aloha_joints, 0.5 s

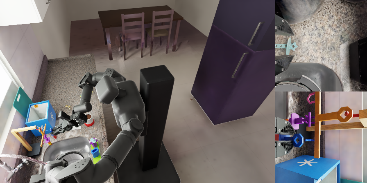R joints -55 -50 86 -124 -79 -2 -76, 518 -122 121, 90 -3 -43, -3 -100 1, 14. L joints 59 134 38 -105 153 27 53, 461 299 63, 21 21 -95, 4 -98 -21, 45. Camera 96 690 1164, -19 -70 -69, -96 26 0
[1.021, 2.337, 0.656, -1.827, 2.671, 0.470, 0.926, 0.42, -0.959, -0.870, 1.497, -2.158, -1.380, -0.034, -1.318, 0.13]

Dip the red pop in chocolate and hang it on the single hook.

[1.022, 2.337, 0.657, -1.827, 2.671, 0.470, 0.925, 0.41, -0.984, -0.841, 1.480, -2.080, -1.409, -0.022, -1.273, 0.00]
